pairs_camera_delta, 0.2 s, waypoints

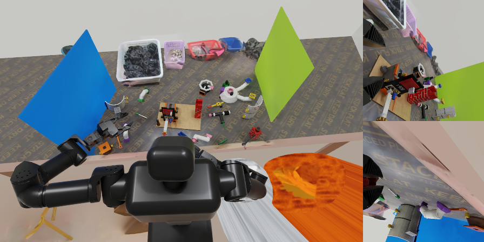R -104 113 1225, -69 -28 67, -51 -47 -72, 12. L -290 -15 1130, 72 -49 50, 60 80 -7, 47. Camera 1178, -1 -49 -87

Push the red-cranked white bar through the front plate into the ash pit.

R: position x=+0 y=-6 z=+3 rotation rx=+0.1 ry=-0.2 rz=+0.0 grip=-12 | L: position x=+0 y=+0 z=+0 rotation rx=+0.0 ry=+0.1 rz=-0.1 grip=+1
